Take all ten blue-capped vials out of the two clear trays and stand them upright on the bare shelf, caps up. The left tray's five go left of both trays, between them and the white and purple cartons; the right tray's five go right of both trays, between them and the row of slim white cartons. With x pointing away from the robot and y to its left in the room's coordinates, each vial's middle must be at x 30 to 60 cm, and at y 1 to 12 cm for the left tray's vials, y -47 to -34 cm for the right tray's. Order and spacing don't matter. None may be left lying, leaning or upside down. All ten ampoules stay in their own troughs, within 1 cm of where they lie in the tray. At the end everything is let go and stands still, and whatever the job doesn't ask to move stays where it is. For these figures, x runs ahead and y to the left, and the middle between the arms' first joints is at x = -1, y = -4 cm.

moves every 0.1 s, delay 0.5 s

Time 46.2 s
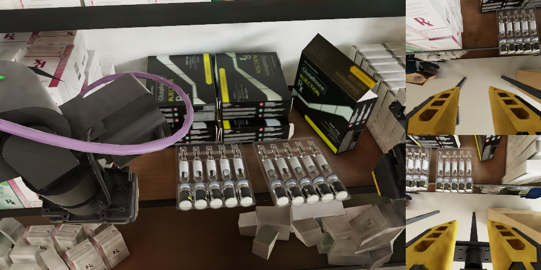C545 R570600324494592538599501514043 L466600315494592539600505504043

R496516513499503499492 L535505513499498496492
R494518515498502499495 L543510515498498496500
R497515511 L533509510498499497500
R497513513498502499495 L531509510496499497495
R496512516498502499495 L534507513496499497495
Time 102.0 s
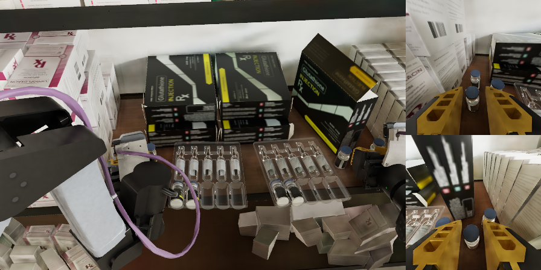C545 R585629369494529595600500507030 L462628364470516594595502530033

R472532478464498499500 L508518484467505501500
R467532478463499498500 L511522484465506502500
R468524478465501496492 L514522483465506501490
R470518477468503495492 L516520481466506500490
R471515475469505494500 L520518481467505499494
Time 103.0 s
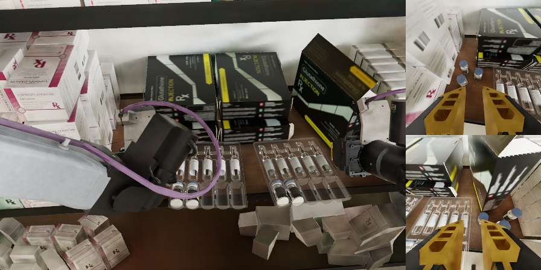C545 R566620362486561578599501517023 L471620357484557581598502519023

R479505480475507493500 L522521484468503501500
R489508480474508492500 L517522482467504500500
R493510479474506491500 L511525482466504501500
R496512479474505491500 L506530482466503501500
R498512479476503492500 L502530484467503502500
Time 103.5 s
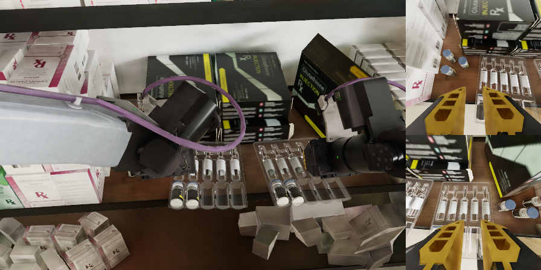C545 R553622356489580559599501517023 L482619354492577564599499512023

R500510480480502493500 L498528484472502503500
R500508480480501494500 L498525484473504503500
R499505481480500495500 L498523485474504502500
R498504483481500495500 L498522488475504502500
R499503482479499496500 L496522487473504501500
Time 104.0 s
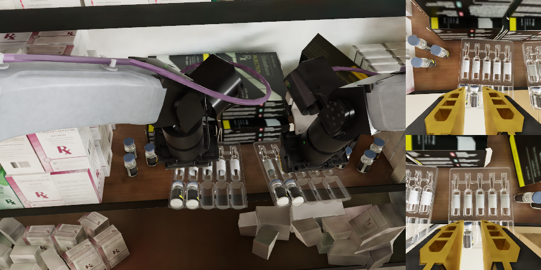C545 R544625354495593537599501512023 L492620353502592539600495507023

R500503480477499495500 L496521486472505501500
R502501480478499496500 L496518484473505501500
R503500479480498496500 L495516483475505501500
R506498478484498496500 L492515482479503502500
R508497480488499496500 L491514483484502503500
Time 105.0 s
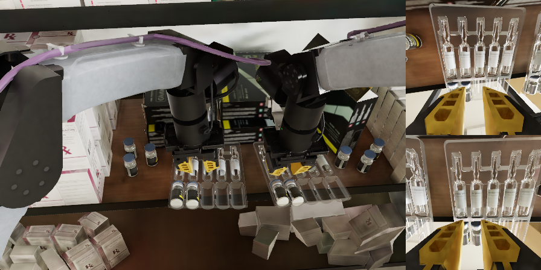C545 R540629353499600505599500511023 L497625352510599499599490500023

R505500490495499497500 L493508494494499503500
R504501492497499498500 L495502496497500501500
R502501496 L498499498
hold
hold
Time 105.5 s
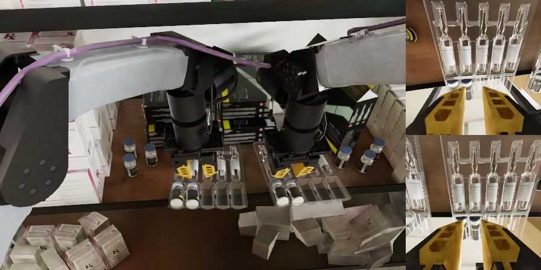C545 R541628351501600501599499512023 L496627349509599493600491500023

hold
R500501498 L499499500500500501500
R500501498499500500500 L497499500500500502500
R500502497 L497501499
R500504497497500499500 L497504500499500502500
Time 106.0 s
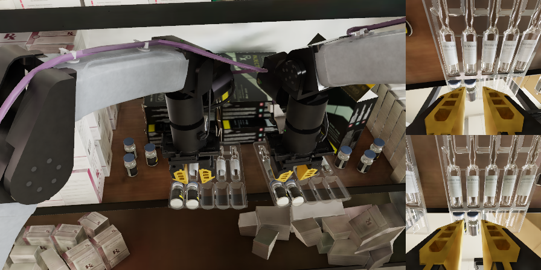C545 R542628349503600497599498513023 L495629348508599488600492500023

R501506496496500498500 L497509500499500503500
R501508496495501498500 L497514499498500504500
R501508498495501498500 L496516499497500504500
R500508500496501498500 L496518498497500504500
R499506502497500499500 L497513499498500504500
R498505503 L498508500
R498503503 L498506501
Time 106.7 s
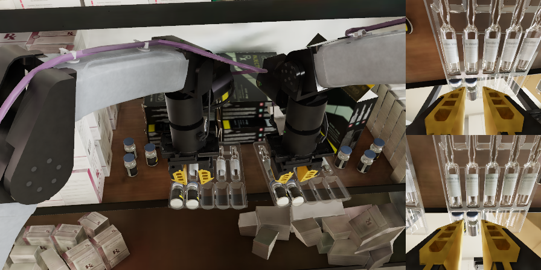C545 R542629349504600495599497513023 L494629348507599487600493500023

R498504503 L498505501
R498505503 L499504501
R498505503 L499504501
R498505503 L498504501
R498505503499501500500 L498503500
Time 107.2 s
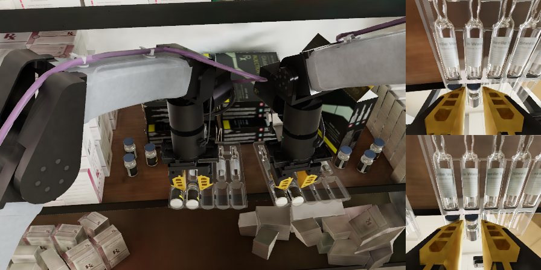C545 R542632348506599491599495513023 L494633347505599485600495500023

R499504502499501500489 L498501500501500501490
R499503502499500500489 L498501500501500501490
R499501502500500500492 L500494501502499499492
R499499502501500500492 L501487502503500498492
R499497503502500500492 L501482503504500497492
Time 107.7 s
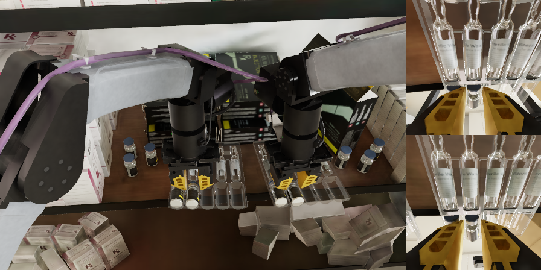C545 R542632347506599490599495513023 L494633347504599484600496500023

R498494504503500501490 L502478504505500497490
R498491505504501502490 L502477504505500496490
R498489505505501502490 L502477504506500496490
R497486506507501503490 L502476504506500496490
R497483507509500504490 L502476504506499496490
R497480508511501505490 L504474505507500496490
R497478509513501505490 L506472506508500495490
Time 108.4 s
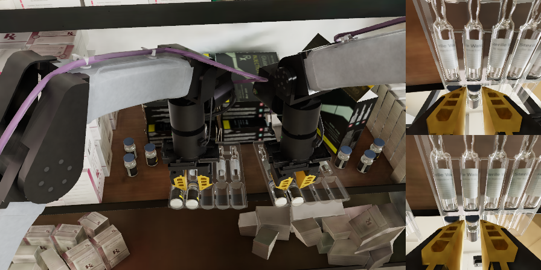C545 R542632348506599489599495513020 L494633347504599484600496500020

R497477509515501504490 L508467508513500494490
R498477508515500503490 L509463511517500493490
R499476509516501502490 L510463513521500493490
R499476511517501502490 L513466514523500492490
R499479511515501501490 L513473514520499493490
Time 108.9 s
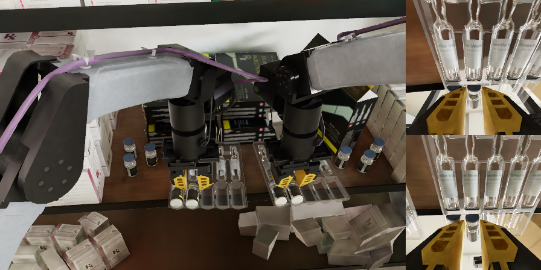C545 R542631348505600492599496513020 L494633347504599484600496500020

R499483509512501501490 L509480511515498494490
R499486507510502501490 L506485510512498494490
R500487505509502501490 L503487506510498495490
R500485504510501501490 L503485505509498495490
R499484505510501501490 L504483506509498494490
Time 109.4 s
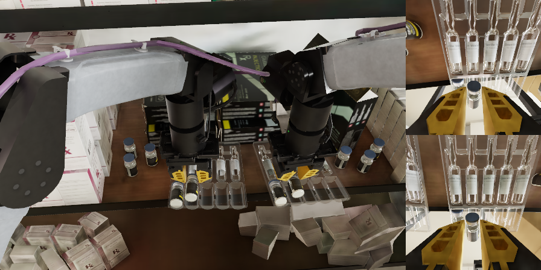C545 R542626349501600503599499513020 L494628348504600496600496498020

R499484506510501501490 L505481506509498494490
R499486506509502500490 L505481506509498495490
R500487506508502500490 L505481507508498495490
R500488506508502500490 L506481507508498495490
R500488506508502501490 L506481506508499495490
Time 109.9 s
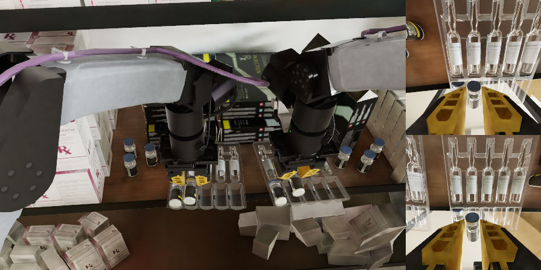C545 R542625349501600506599499514020 L493630348503600500600497498020

R500489506507502501490 L506481506508499495490
R500492505505501501490 L506482506507499495490
R500498503 L506485505505499495490
L505492503503500497490
L502499500
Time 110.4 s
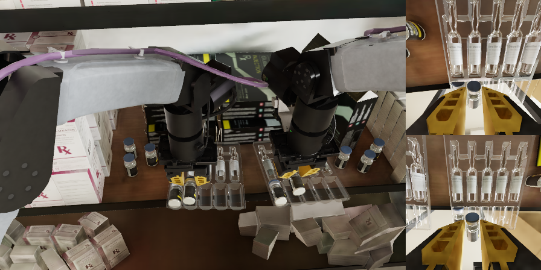C545 R542624349501600509599498513020 L492630348503600502600497498020

L500503499
L499503498
L499503499
L499503499
hold
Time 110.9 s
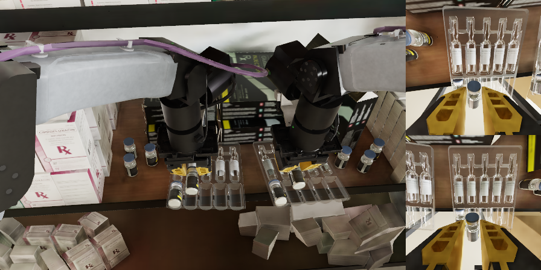C545 R542622350500599514599498512020 L494625350508599509600493499020

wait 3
R502494504505496502490 L501492501505500499490
R505488509510492505490 L503483503511501498490
R512481513516488507490 L503471504517501497490
R516476517520486510490 L505458507522502495490
R521479517522484512490 L503458514526503494490
R521483515523482512490 L499465519527503494490
R521487515525481513490 L491477523528504495490
R519486516526481513490 L486483525529505495490
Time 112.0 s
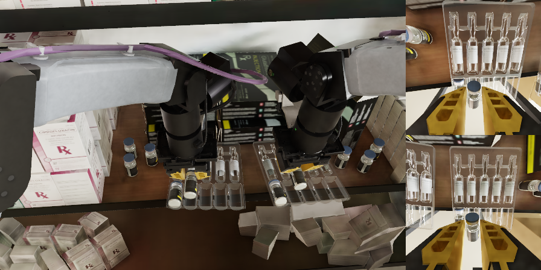C545 R543621350498598518599499515020 L493626348506599511600494498020

R517485518528480513490 L482484528530505495490
R514484519529479513490 L482479532532505494490
R511484519531479512490 L483476535533504493490
R510483518532479512490 L484475534534503493490
R507482518533479511490 L488478531534504493490
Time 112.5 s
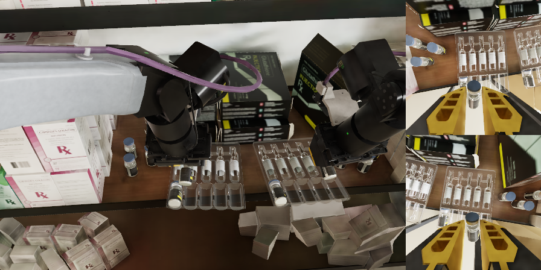C545 R556617352484590539596506527020 L490616349511593536599492492020

R506481518534480511490 L490480529534504493490
R502482517533480510490 L493479528534503492490
R500486515532480510490 L496476528534503491490
R498489513530481509490 L500474527535503491490
R497489511531482509490 L501473526535502490490
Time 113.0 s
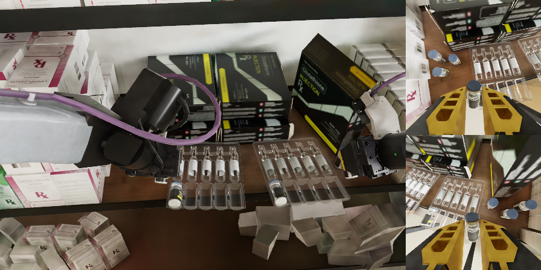C545 R568618354466575557591511540020 L480618352515579559598493484020

R496489509531482508490 L503477524534502491490
R495490507532482507490 L503485521533502492490
R495493505529484506490 L502493516528501493490
R496494503525486504490 L500491513525501494490
R497492502521489503490 L500486512522500493490
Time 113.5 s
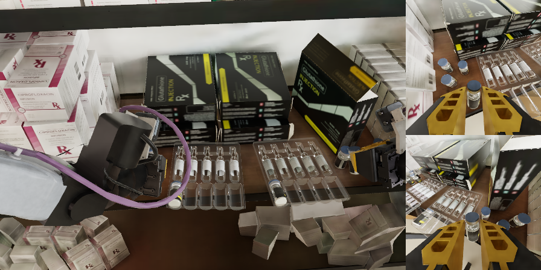C545 R572620358449551569583510554020 L474622354521559578597496476020

R497489501517491502490 L501480512519500493490
R497492499512493502490 L500484511514499495490
R497495498508494502490 L499488508510499496490
R498500497505495503490 L497494506507498498490
R498503496503496504490 L496500504505498499490
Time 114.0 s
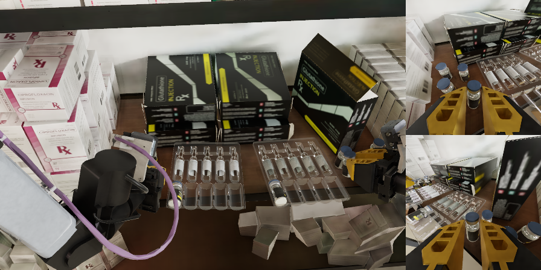C545 R571624359436529571576505565020 L474628356526539588596500472020

R498505495502496504490 L496503504505499500490
R498505495502496504490 L496504503504499500490
R498503496502496503490 L497502503504499500490
R498501496502496503490 L498497504504499499490
R498500496502496502490 L498495505505499499490
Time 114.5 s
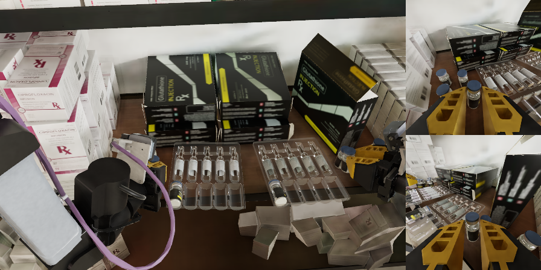C545 R571624360434522572573499568020 L474626357528529592596500471020

R497500496501496503490 L498496505504499499490
R497501495501496503490 L498496505504499499490
R497501496501496503490 L498497505504499499490
R498500496501497502490 L498497504503499499490
R498499498 L499496504503499499490
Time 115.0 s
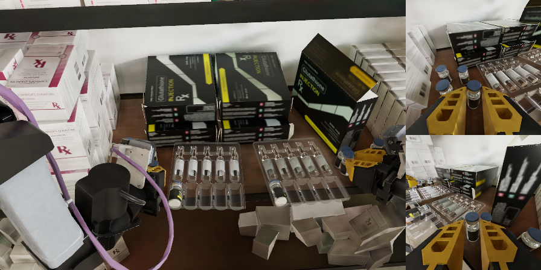C545 R571625360434521572573499568020 L474629357527530592596501471020

R499498499 L500495503
L500497502
hold
hold
hold
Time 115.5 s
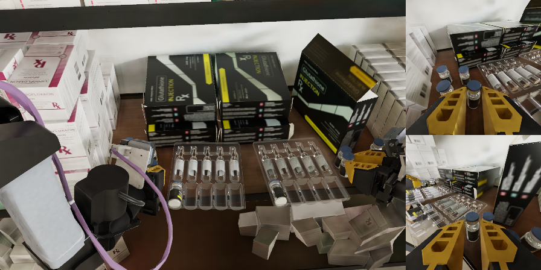C545 R571626359431519570572500570020 L473629358527528592596501472020

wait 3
R499503502 L501501500
R497505503 L501502499
R498509504 L501503499
R499510504 L501504499
R499508505 L501502500
R500505505502500498490 L502500500
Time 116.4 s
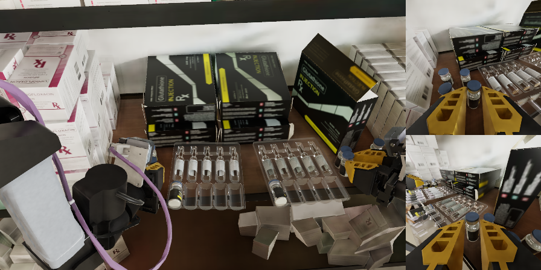C545 R571625359430518570571500571020 L473628358527526593596501472020

R500501506503500497514 L502498500501500499514
R501500506503500497511 L502498500501500499514
R502498506503501497508 L502498499501501499510
R503498505503501497500 L502497498
R506494502501502496500 L502493495499500499500
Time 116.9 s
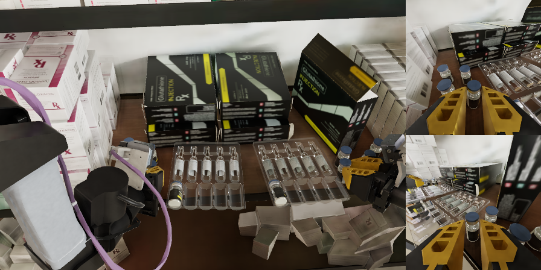C545 R570630358430519569571504570020 L473630358526527593596502472020

R509491500499503495500 L501489491497500499500
R510485495493503494500 L499484486491499501500
R510481491488504492500 L496479480486498502500
R494486490481504492500 L497486480480497504500
R479495490474504493500 L496502481474496508500
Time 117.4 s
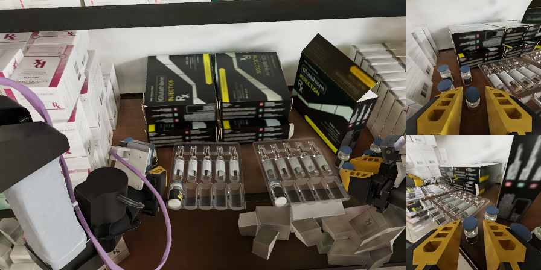C545 R570630358430518569571503571031 L472630358526526593596501473033

R465506489469506494500 L498518484469495511500
R461509489467508494500 L500521485468495512500
R467510491468511493492 L500518482468495511490
R473510494468514491492 L500515481469494510490
R476509496470516490500 L503512480470494510494
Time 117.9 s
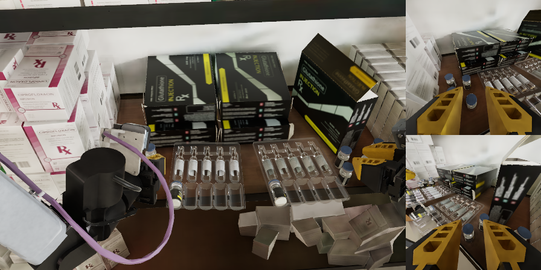C545 R572620357434527571573500568031 L473618356524531592597498475033

R476507496471516489500 L506511478471494509500
R479505496473517488500 L508514478470495509500
R482503497474518488500 L507521476468495510500
R486503497475518487500 L505522474467495511500
R489506496474517487500 L505519473467494511500
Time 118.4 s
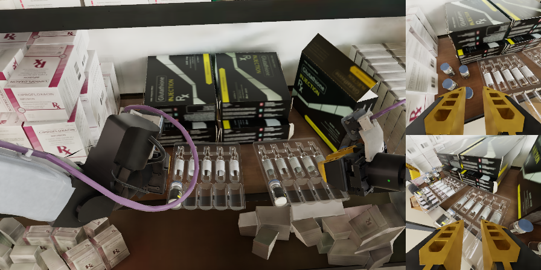C545 R554621353438554557574516565023 L475621356515560579598500481023

R493510495474516486500 L503518472468494510500
R495510494474515486500 L500518472468494510500
R498511493476514487500 L495521470468494510500
R500510492478512488500 L493520471470495510500
R502508491482510489500 L491517471474495509500
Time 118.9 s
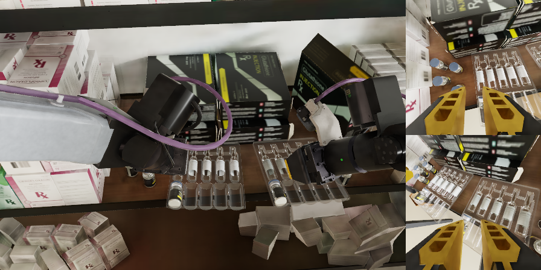C545 R540622352451576543583525550023 L482620356506579560599502487023

R502506491483508489500 L489514473475495509500
R502505492483507489500 L488511475475494509500
R502503493485506490500 L488509478476495508500
R503503492483506490500 L487509476475494508500
R504502490482506489500 L486508474473494509500
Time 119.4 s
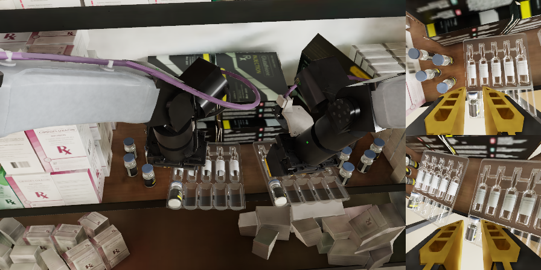C545 R535626351465591524591527531023 L488625355499593537599505491023

R504501491483505490500 L487505474475495509500
R505499489484504490500 L487502472476495509500
R506498487488503491500 L485500470480496508500
R506497488492501493500 L486499472484497507500
R506497488495500494500 L485499473487497506500
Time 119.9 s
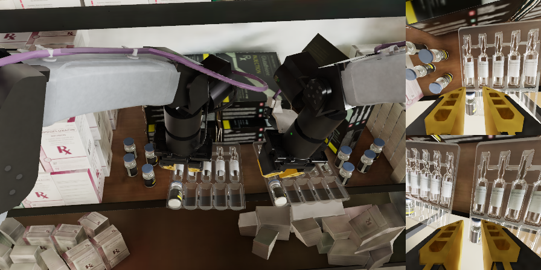C545 R533628352473596509595525519023 L489628355494598519600507494023

R506497490496499494500 L487499477489497505500
R505497491497499494500 L488499479490497505500
R505497492497499494500 L488499479490497505500
R504497494498499495500 L488499481491498505500
R504497497499499496500 L490499484492498504500
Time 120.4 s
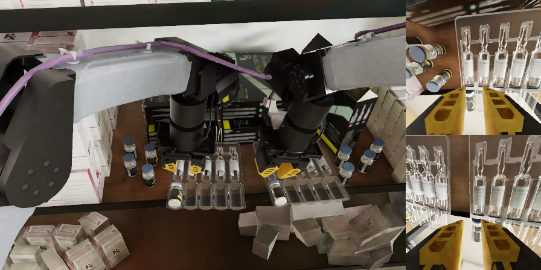C545 R533629352477597498597523511023 L489629354491599506599509495023

R503499498 L492499488494499504500
R502499499 L494499492496500503500
L496500496
L498501499
hold
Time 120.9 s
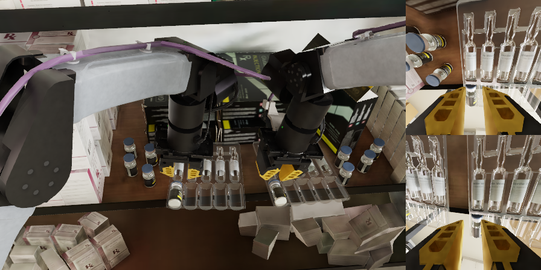C545 R533629350481598496597520511023 L487629351489599500599511496023

hold
hold
hold
hold
hold
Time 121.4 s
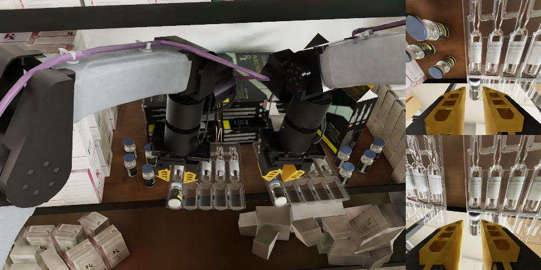C545 R534628349483598495598517511023 L486628348487599496599513496023

R499502498498500501500 L502503501
R500505496496500500500 L503506501499500500500
R500508495495500500500 L502512500
R501510495494500499500 L500516498497500501500
R501511495493500498500 L499515497497500502500
R501510496494500498500 L499515497497500502500
R500509496495500499500 L500511498
R501509495495500499500 L500506499
